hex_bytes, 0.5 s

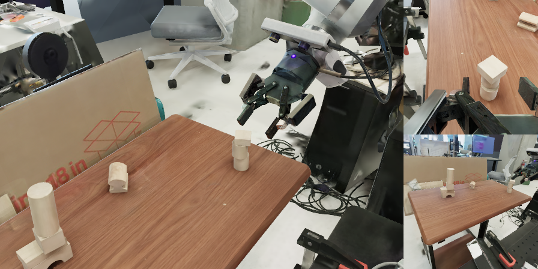R 100 403 633, -59 53 -60, -70 2 71, 63. Camera 481, 0 55 83, 100 0 0

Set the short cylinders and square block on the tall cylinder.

70C7FD97580580A81348C
